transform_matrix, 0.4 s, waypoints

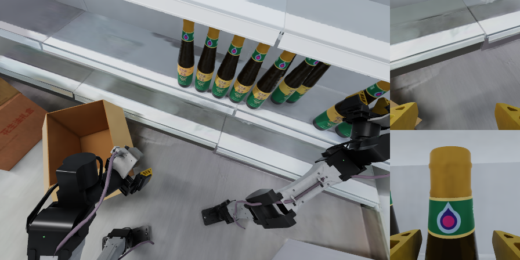R 228 -628 593, 81 -49 32, -51 -86 -1, 61. L 223 82 393, 49 -65 -58, -80 -60 1, 65. Camera 65 -6 905, 43 -20 -88, -23 -97 11
right matrix: -0.284 -0.514 0.809 0.228 0.156 -0.858 -0.490 -0.628 0.946 -0.013 0.324 0.593; gripper: 0.061
left matrix: 0.359 -0.797 0.486 0.223 -0.458 -0.604 -0.652 0.082 0.813 0.012 -0.582 0.393; gripper: 0.065

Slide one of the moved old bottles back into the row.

right matrix: -0.283 -0.521 0.805 0.232 0.167 -0.854 -0.493 -0.628 0.944 -0.005 0.329 0.594
left matrix: 0.358 -0.797 0.487 0.223 -0.458 -0.604 -0.652 0.081 0.814 0.011 -0.581 0.394; gripper: 0.066
